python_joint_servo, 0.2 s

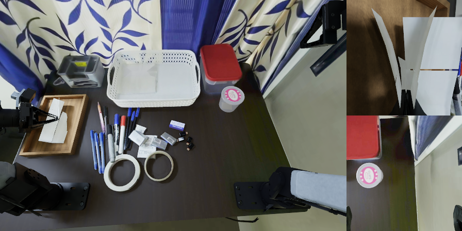R joints -13 77 97 -84 -6 -12, 270 -355 306, 46 1 -89, 1 -100 0, 98. L joints 46 113 56 -57 46 44, 245 389 18, 32 -71 -63, 6 -65 76, 2. Camera -18 -31 515, 48 -1 -88, 0 -100 0
right.servo_j([-0.233, 1.335, 1.700, -1.473, -0.112, -0.212])
right.gripper.move(0.098)
left.servo_j([0.798, 1.964, 0.969, -0.996, 0.802, 0.774])
left.gripper.move(0.002)

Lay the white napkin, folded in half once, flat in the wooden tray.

left.servo_j([0.826, 1.976, 1.001, -1.066, 0.788, 0.837])
left.gripper.move(0.017)
